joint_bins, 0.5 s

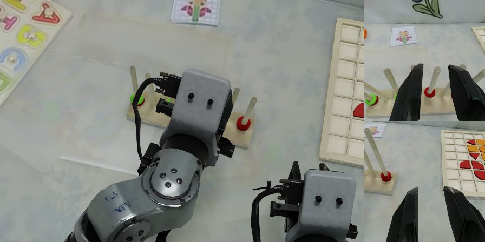R joints -15 -29 13 -33 43 43 -27, 318 -129 88, 90 12 -42, 13 -99 0, 25. L joints -42 -2 -20 -10 -26 53 41, 384 4 114, 91 -9 -40, -11 -99 -1, 27. Camera 117 -24 711, 34 9 -94, 24 -97 0

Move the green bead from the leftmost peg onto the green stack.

128 128 128 128 128 128 128 76 144 130 123 104 127 137 133 81
